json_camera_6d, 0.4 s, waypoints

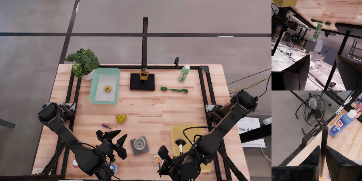R 110 362 734, -70 56 44, -60 -80 4, 6. L -65 205 784, 66 -47 59, -75 -34 57, 40. Camera 1025, -1 -43 -90
{"right": {"position": [0.110, 0.362, 0.734], "rotation": [-0.375, 0.234, -0.897, -0.602, -0.797, 0.044], "gripper": 0.006}, "left": {"position": [-0.065, 0.205, 0.784], "rotation": [0.070, 0.817, 0.573, -0.750, -0.335, 0.570], "gripper": 0.040}}

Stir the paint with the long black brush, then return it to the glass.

{"right": {"position": [0.110, 0.372, 0.756], "rotation": [-0.378, 0.236, -0.895, -0.604, -0.796, 0.045], "gripper": 0.000}, "left": {"position": [-0.065, 0.205, 0.784], "rotation": [0.067, 0.821, 0.567, -0.747, -0.335, 0.574], "gripper": 0.040}}
